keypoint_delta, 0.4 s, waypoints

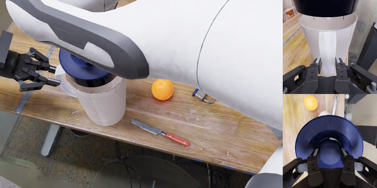R -128 540 418, 1 100 1, -25 1 -97, 43. L -249 680 421, 87 50 -2, -2 1 -100, 28. Camera 891, 0 88 47, 100 0 0

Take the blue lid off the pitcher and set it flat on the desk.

R503492497486501458507499536 L500504496501498528499500473
